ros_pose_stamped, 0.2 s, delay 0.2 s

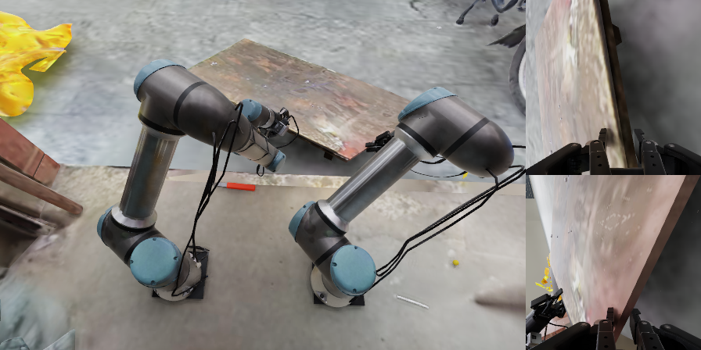R 558 -461 146, 15 88 -45, -36 -38 -85, 23. L 627 -91 181, 42 -45 -79, -58 55 -61, 35. Camera -133 -18 1133, 48 1 -88, 3 -100 1
right_pose: {position: {x: 0.5580, y: -0.4607, z: 0.1458}, orientation: {x: -0.829, y: 0.197, z: 0.031, w: 0.522}}
right_gripper: {position: 0.0230}
left_pose: {position: {x: 0.6273, y: -0.0911, z: 0.1812}, orientation: {x: -0.368, y: 0.872, z: -0.303, w: 0.110}}
left_gripper: {position: 0.0353}

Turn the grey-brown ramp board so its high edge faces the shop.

right_pose: {position: {x: 0.5563, y: -0.4957, z: 0.1436}, orientation: {x: -0.831, y: 0.185, z: 0.045, w: 0.523}}
right_gripper: {position: 0.0000}
left_pose: {position: {x: 0.6154, y: -0.1273, z: 0.1860}, orientation: {x: -0.379, y: 0.865, z: -0.307, w: 0.116}}
left_gripper: {position: 0.0000}
